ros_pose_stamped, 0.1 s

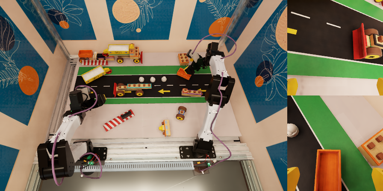R 543 -311 121, 43 57 -70, 84 -53 9, 87. L 301 282 97, 73 -26 -63, 4 -91 42, 92. Camera -166 -1 943, 50 -1 -87, -1 -100 0
right_pose: {position: {x: 0.5430, y: -0.3114, z: 0.1208}, orientation: {x: -0.799, y: -0.461, z: -0.356, w: 0.149}}
right_gripper: {position: 0.0867}
left_pose: {position: {x: 0.3013, y: 0.2816, z: 0.0970}, orientation: {x: 0.898, y: 0.105, z: 0.384, w: 0.189}}
left_gripper: {position: 0.0916}

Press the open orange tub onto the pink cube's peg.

right_pose: {position: {x: 0.5227, y: -0.3192, z: 0.1022}, orientation: {x: -0.809, y: -0.449, z: -0.330, w: 0.188}}
right_gripper: {position: 0.0857}
left_pose: {position: {x: 0.3021, y: 0.2808, z: 0.0910}, orientation: {x: 0.907, y: 0.159, z: 0.346, w: 0.182}}
left_gripper: {position: 0.0927}
